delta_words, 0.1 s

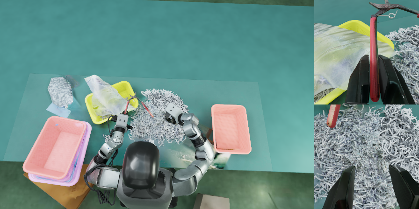R 73 989 327, -53 76 39, 59 0 81, 39. L -151 986 341, 15 32 94, 96 16 -21, 9. Camera 1113, 1 93 37, 100 -1 0

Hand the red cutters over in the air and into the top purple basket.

R left 16 down 13 near 33 ccw 6 tipleft 1 open 1 L left 66 up 25 near 19 ccw 1 tipright 5 close 9
